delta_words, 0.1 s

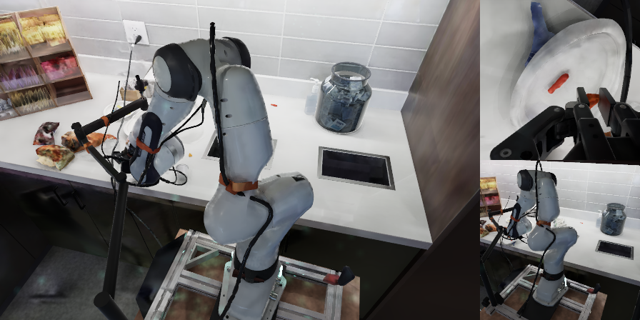R -432 830 807, -51 82 25, -84 -42 -34, 18. Camera 877, 0 71 71, 100 0 0

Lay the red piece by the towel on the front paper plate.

R left 13 down 16 tipnear 1 tipleft 1 close 1
